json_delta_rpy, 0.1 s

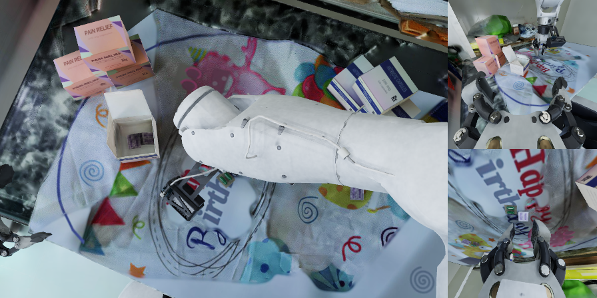R 373 12 49, 0 0 -100, 62 78 0, 36. L 270 316 124, 62 -78 6, -78 -62 0, 120. Camera 217 -8 921, 20 1 -98, 7 -100 0

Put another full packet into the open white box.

{"right": {"position": {"x": 0.0, "y": -0.3, "z": -1.4}}}
